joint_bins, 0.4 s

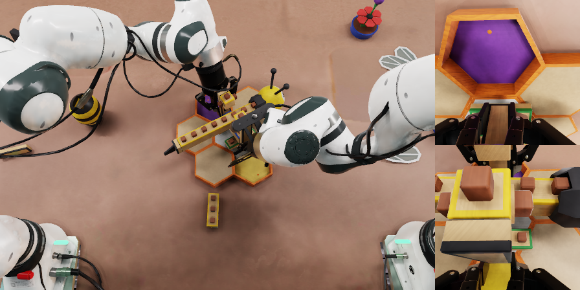R joints 51 14 3 -138 -78 169 99, 282 -55 78, 38 24 -89, 51 -86 -1, 31. L joints -32 41 -13 -93 -21 122 -59, 399 12 64, -42 -25 -87, 50 -87 1, 31. Camera -89 19 1042, 36 1 -93, 0 -100 -2

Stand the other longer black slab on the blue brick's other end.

128 128 128 128 128 128 128 0 128 128 128 128 128 128 128 1
